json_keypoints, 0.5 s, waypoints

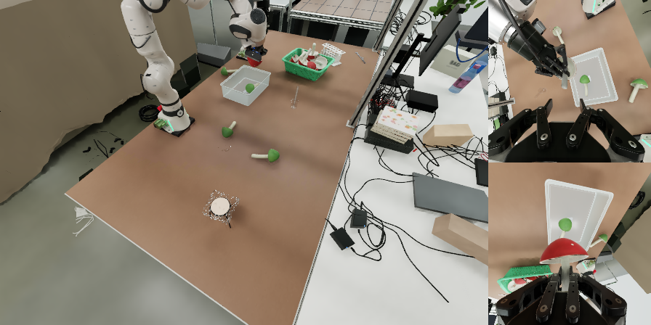R 291 -3 297, -28 57 -77, -96 -12 26, 18. L 282 85 394, 15 -30 -94, -93 28 -24, 65. Camera 851 -1144 874, -31 51 -80, 87 48 -2
{"right": {"points": [325.0, -72.2, 389.4, 309.3, -0.8, 292.3, 272.8, -5.6, 302.2]}, "left": {"points": [263.8, 120.9, 507.2, 242.6, 97.0, 384.0, 321.5, 73.3, 404.2]}}

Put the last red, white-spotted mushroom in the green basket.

{"right": {"points": [324.8, -73.2, 390.3, 300.5, -2.9, 295.6, 281.3, -5.5, 300.7]}, "left": {"points": [259.7, 98.6, 509.8, 237.7, 72.6, 387.2, 317.1, 49.9, 407.2]}}
